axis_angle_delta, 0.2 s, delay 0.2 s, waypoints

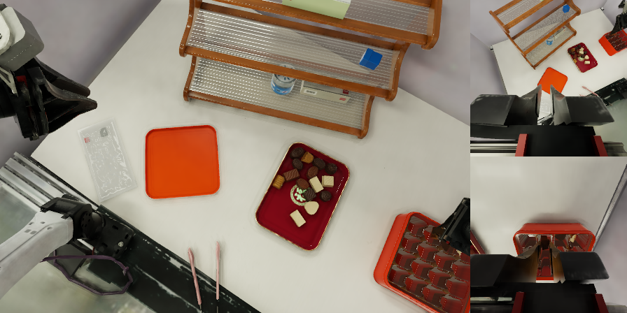R 418 -390 73, 37 2 -93, 5 -100 0, 17. L 207 283 372, 80 -36 -48, -40 -92 1, 20. Camera 150 -1 762, 24 14 -96, 53 -85 1

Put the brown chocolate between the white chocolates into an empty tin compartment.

right position: -0.3 0.1 -2.0; rotation: 0.31 0.90 -0.30 0.7; gripper: 1.0
left position: 0.0 -0.1 0.1; rotation: 0.69 -0.10 0.72 0.6; gripper: 2.0
